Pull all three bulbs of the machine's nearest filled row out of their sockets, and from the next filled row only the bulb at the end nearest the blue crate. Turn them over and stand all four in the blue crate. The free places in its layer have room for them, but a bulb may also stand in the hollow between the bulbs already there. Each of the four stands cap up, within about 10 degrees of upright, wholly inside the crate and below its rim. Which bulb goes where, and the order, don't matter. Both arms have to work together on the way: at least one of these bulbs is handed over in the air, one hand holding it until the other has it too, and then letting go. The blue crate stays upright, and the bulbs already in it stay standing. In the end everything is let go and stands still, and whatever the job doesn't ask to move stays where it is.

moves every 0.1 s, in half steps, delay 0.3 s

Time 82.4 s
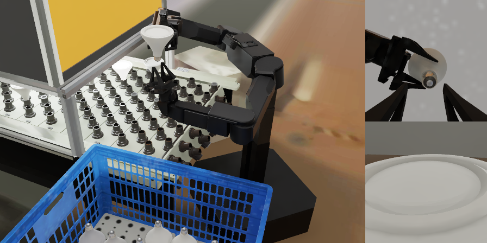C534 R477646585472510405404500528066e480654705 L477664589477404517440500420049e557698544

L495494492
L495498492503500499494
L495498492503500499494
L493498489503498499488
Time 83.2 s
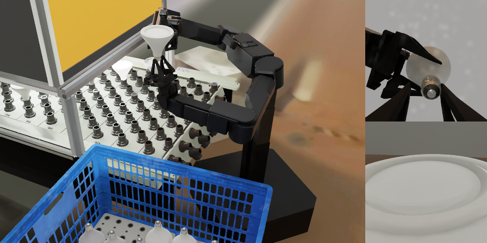C534 R477646585472510405404500528066e480654705 L477657589479404517440499420037e557697544

L501498498500500500488
L501500498500500500488
L501500498500500500494
R500500500500498500506 L501500498500500500494
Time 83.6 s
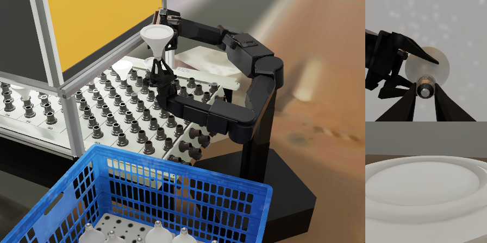C534 R477646585472510405404500528065e480654705 L476657588478404516441500420024e557697544

L501500498500500500494
L501500498500500500504
hold
hold
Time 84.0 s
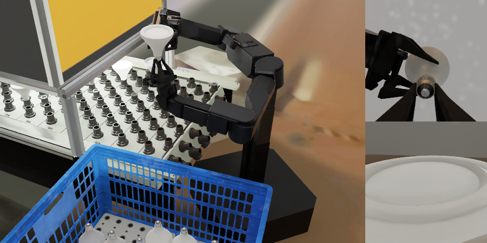C534 R477646585472510404404500528065e480654705 L476657588478404516441500420024e557697544

R499500502500500500535
R499500502500500500535
R500502500500500500524
R500502500500500500505
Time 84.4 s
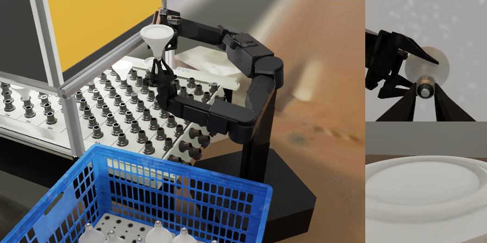C534 R477646585473510404404500527070e480654705 L476657588479404516440500420024e557697544

hold
hold
hold
R507506528 L489504477511498493500
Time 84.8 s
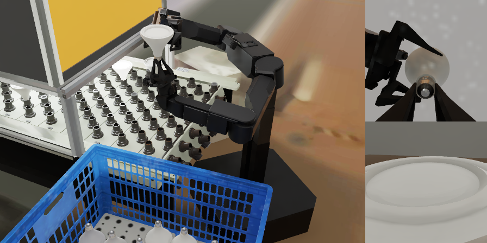C534 R477646585473510404404500527098e480654706 L476657588479404516440500420024e557697544

R515510557 L479508452524496487500
R521510565 L481508453521496489500
R516522561497498497500 L484510451521496490500
R508536560493498489500 L483506447523496489500
R500544559494498487500 L483506447521496490500
R483548553490502486500 L487508448521496490500
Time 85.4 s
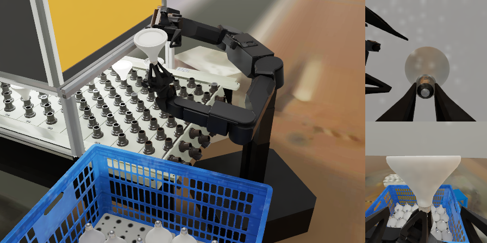C534 R477646594471509405404501529098e479656714 L472658581471404502442516420024e557698544

R479548546485502482500 L486510444523496489500
R476558542486502480500 L488510445522496491500
R468558541486504480500 L489514443522494491500
R466554541484504479500 L491516443522494491500
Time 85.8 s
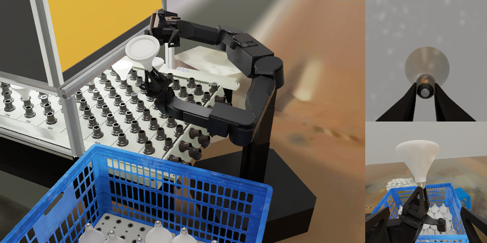C534 R474653605470504405405512530098e475665723 L468660571463408486445534424024e558700544

R467552539484504479500 L492516446522494491500
R466558541488506481500 L494518447522494491500
R470556542487508483500 L494518447522496491500
R473556545487508483500 L494520447521496490500
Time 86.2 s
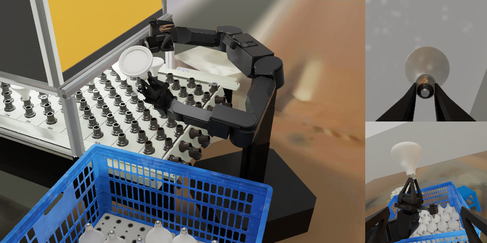C534 R467662612466497406409528531098e471679731 L465664561456415470450551430024e558702544

R485540529493504489500 L499510461512496496500
R485538531495504490500 L503510463514494497500
R482538538491508490500 L499518457519496494500
R473558550490510486500 L498524452522496493500
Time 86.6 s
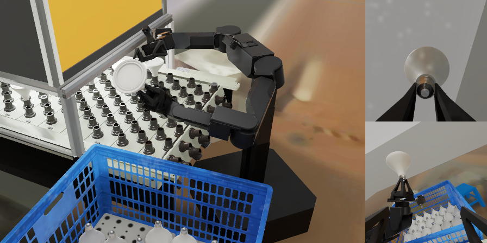C534 R459673620460494408416542534098e471692738 L462668552451424457456564438024e559703543

R481550534496506488500 L502516465515496495500
R486538531495506490500 L504512465512494496500
R486536539493510491500 L502518458519496494500
R479556552491512488500 L501526451522494493500
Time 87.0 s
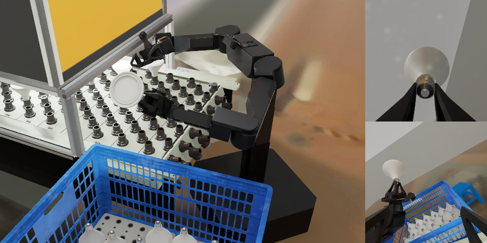C534 R454681627454492412421550536098e472700744 L461673544448434446460574446024e560705543

R485548535497508490500 L504516465514494497500
R490538534497508490500 L506516466514496497500
R489534541495510492500 L505522463520496497500
R485554554495512490500 L506530455521494495500
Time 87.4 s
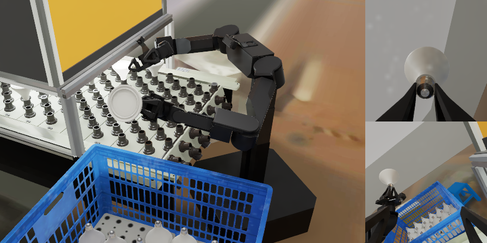C534 R449689635447491416428557539098e475708750 L460678538446444437466583455024e561706543

R489548536499508491500 L505520468514496497500
R494538534498508493500 L507518469514494497500
R495536543494510493500 L509524465521494495500
R490554556495512490500 L509530458523494496500
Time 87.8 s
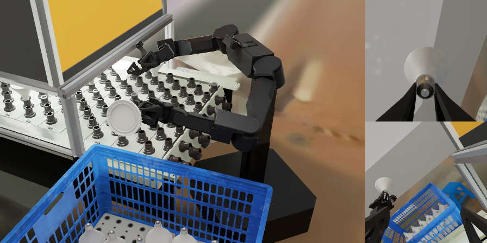C534 R445697643440492421435563543098e478713756 L460684531445455429470589466024e562707543

R492546540501508492500 L509518469513496498500
R497534537500508494500e523530525 L509518469514494497500
R499534544498510495500e528534529 L510526466518494496500
R498554559499514491500 L512530462520494497500
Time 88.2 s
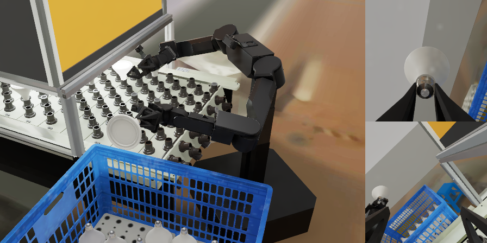C534 R442705652433493426442567546098e482718762 L460689526445468423474594479024e562708543

R498540542500510494500 L510522472516494497500
R503530537499508496500 L512520473514494497500
R504534546499510496500 L513526471520494497500
R503552561503514492500 L514532467522492497500
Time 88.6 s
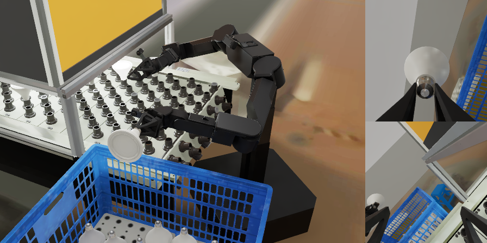C534 R440712661427496432449570550098e488723768 L460696521446480418478597491024e563709543

R504538542502510494500e529522526 L514522473513494498500
R508530537501508496500e530524524 L513522477513494498500e508496496
R509532546499510496500 L515528476520494497500e508494496
R511548557503514492500 L517534470521492495500
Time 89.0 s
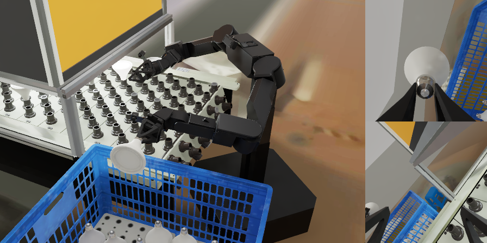C534 R439719670421498439456572554098e493725774 L462702517449493415482598503024e564710543

R507532545504510495500 L513518477513494498500
R512528538501508496500 L511518481513494498500
R513530547501510496500 L514528480520494499500
R513548562507514494500 L517536476522494497500
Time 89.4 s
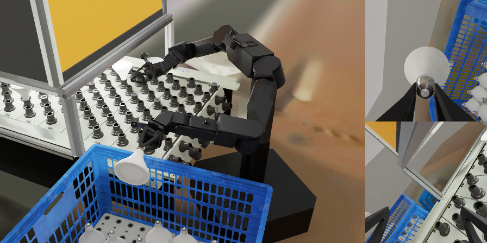C534 R439727680416502446464572559098e499728779 L463709513451507413484597517024e565711542

R510532542506508496500e534512523 L513524481515494499500
R513526539503508497500e534512523 L515520482515494499500
R518526549501512498500 L516526485520494499500
R521542559507512494500 L519532483522492499500
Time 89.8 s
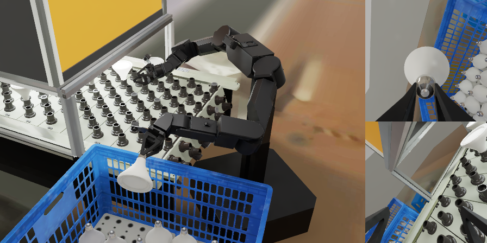C534 R440733690412505453471572563098e504728785 L465716510454520414486594529024e565712542

R514526543506508496500 L514522484515494499500
R515520542506508496500 L514520484513494498500
R520522550505512498500e537498526 L517526487520492499500
R525534567510514495500e547492534 L519530488523492500500
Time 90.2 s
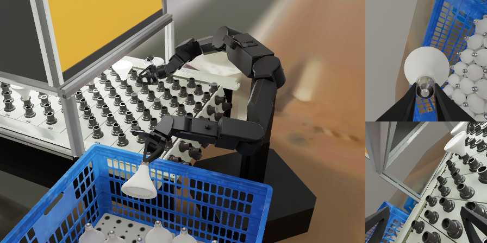C534 R442739700408509461478571567098e511728790 L467722509457532416486590542024e566713542

R521524542506508496500 L512522490515494499500
R521512542507508498500 L514520490513494498500
R523512553508510501500 L515526493519492501500
R532526565512512496500 L517530495523492500500
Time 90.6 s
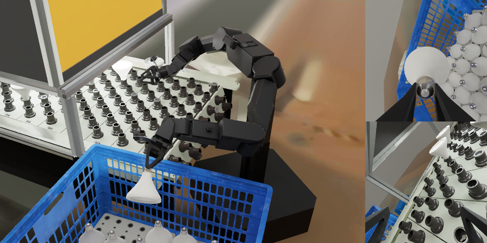C534 R445745710406513470487568572098e517726795 L469728507461545420485583553024e567714542

R523520542510508495500e529486519 L512524496515494499500
R524510539509506499500e530488517 L510518495515494501500
R529508549508510501500 L511522500521494501500e505494498
R537520562514510497500 L515530499523492500500e508494496
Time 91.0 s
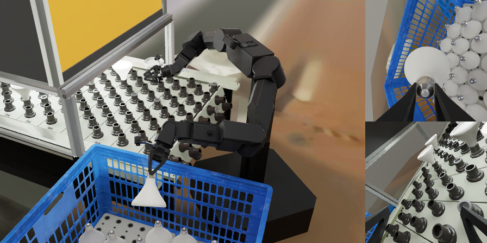C534 R448749722403516479494564577098e522720800 L472734507465556425484576563024e568715542

R523506541511506498500 L513518494511494498500
R526504539511506498500e522468516 L515516493513494500500
R534502547511508500500e524462515 L518522498519492501500
R544512561517510495500 L520524499522490499500
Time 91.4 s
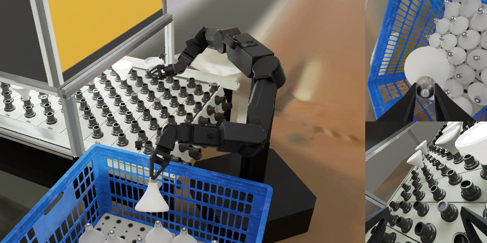C534 R453751732402517488500558582098e527715804 L473739508467566433482565573024e568716542

R527504537512504496500 L515516495515494501500
R526494535515504501500 L511516498515494501500
R533492548516508502500e495428502 L513518505521492501500e508492496
R543504558524506494500e524446509 L516522504523490502500e508490495
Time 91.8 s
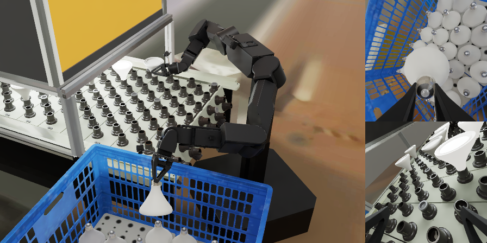C534 R458753743402519497507550586098e531705806 L476744509470575440479556580024e569716542

R529498536514504497500 L517514495511494500500
R532486540515506501500 L515510495513494500500
R538476548518506502500 L513516505519492501500
R548480556519508501500 L515518506523490502500
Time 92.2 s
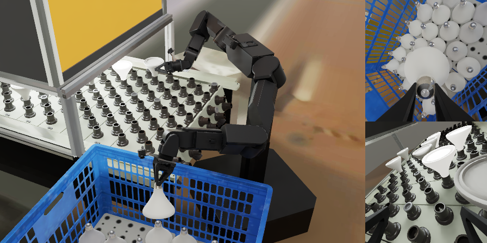C534 R463752753402519504512540591098e533695808 L477749511471582451475543587024e570717542

R547474551523508502500 L513518511526490503500e508492496
R546468549525506503500e588496509 L514522514527490501500e508488495
R540472536521504501500e581500504 L518518502518492498500
R539498546521506501500 L513510505523488502500
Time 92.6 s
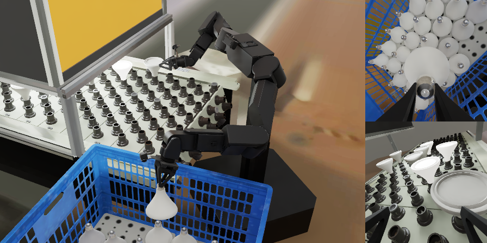C534 R470748764402516512515525596098e548697811 L479752513472589463470528591024e571717542

R531516539523502500500 L513512511526488503500
R523526541520504497500 L510510508519490505500e510488495
R510534531511506498500e526528499 L508508503508496501500e507480494
R502540518505504498500e520542499 L512504490496500494500
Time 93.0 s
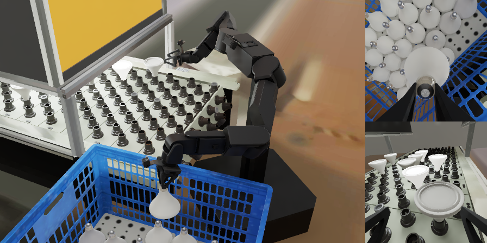C534 R476744771402511516517509598098e561696812 L482756516474594478464511593024e572716541

R501538515 L499486491
R498532510 L498486493
R496524505 L500492494
R495518502 L500492494e502474494
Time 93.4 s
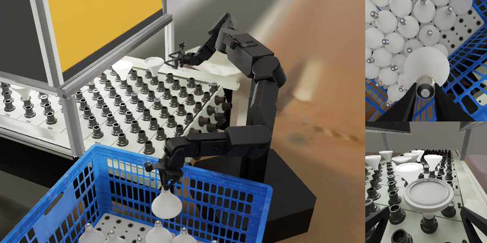C534 R478749776402509518519502598098e563699812 L483759518475596485461504592024e573715541

R495520502e501518498 L500492494e503470492
R497522503e503520499 L505494493
R498518506
R502518507 L499504504
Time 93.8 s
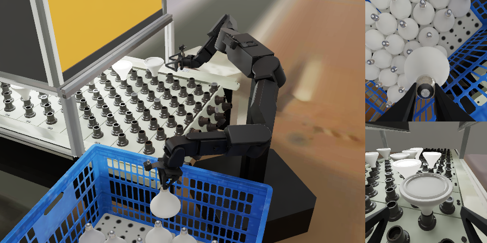C534 R477753776402510519519501598098e562702812 L483758518474595485461504592024e573713541

R502510507 L499502504
R502506505 L501504504e501484498
R502506505 Le501484496
R502506505 L501496498
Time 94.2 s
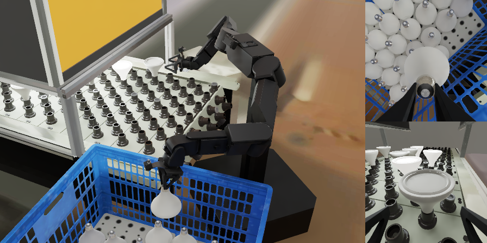C534 R476755776402510518519501598098e562704812 L483757517474595484461505592024e573711540

R502504505 L496492499
R503504503 L497494501
L497496501
hold
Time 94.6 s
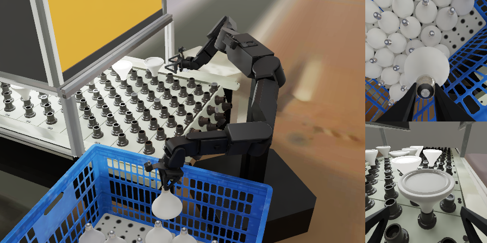C534 R476755777402510519519501598098e562704812 L484758517475596484461505592024e573710540

hold
hold
hold
hold
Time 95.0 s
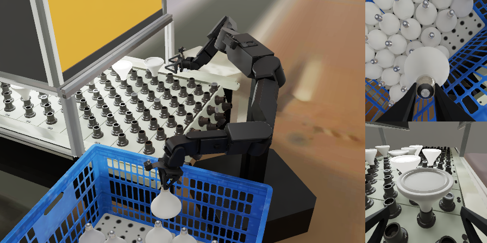C534 R477756777402510519519501598098e562704812 L483757517474595484461505592024e573710540

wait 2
R496514501
R494526500
R492532504
R493526502
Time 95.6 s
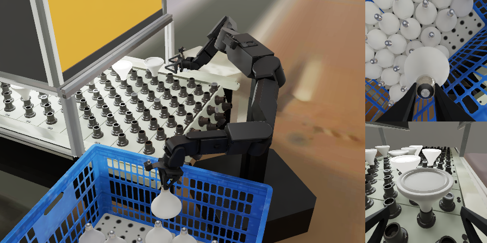C534 R477756777402510519519501598098e562705812 L483757517474595484461505592024e573710540

R493520502
R494516500
R494514500
R494514500
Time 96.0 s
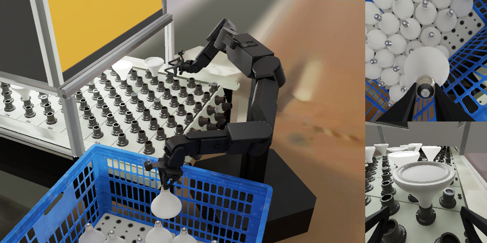C534 R476761778402510520520501598098e560708811 L483757517474595484461505592024e573710540

R492514499
R494510500
R496502501
hold
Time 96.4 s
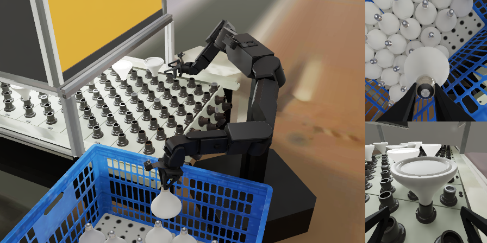C534 R475764778402510520520502598098e559710811 L483757517474595484461505592024e573710540

hold
hold
hold
hold
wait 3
